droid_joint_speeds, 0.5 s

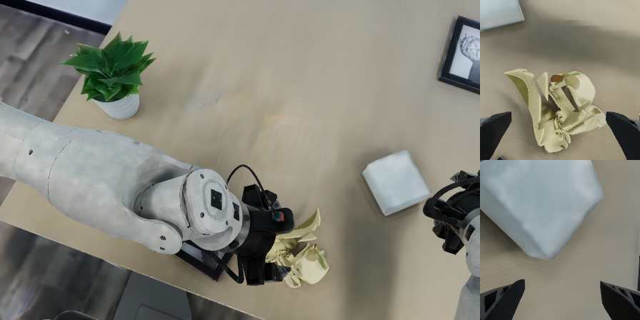R joints -90 -61 101 -110 -54 0 72, 463 -330 84, 61 8 -79, 79 -3 61, 62. L joints 17 -46 5 -134 -95 47 34, 264 -54 133, 19 -53 -83, -94 -35 1, 79. Camera 106 -37 797, 38 13 -91, 33 -94 0

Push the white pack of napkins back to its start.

[0.10, 0.02, -0.25, 0.20, -0.02, 0.12, -0.03, 0.22, -0.10, 1.04, 0.27, 0.19, 1.13, -0.76, -1.39, 0.00]
